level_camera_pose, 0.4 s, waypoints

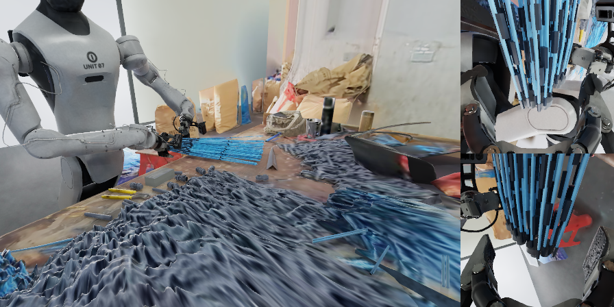R -300 433 1171, 40 47 79, -11 88 -47, 102. L -261 428 1277, 2 46 -89, -6 -89 -46, 93. Camera 473, 0 37 93, 100 0 0
R425608543540547579489588453102 L435607569502546411494411454093

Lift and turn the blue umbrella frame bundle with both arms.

R425610547538534586486594468103 L452610561511528404503404472093
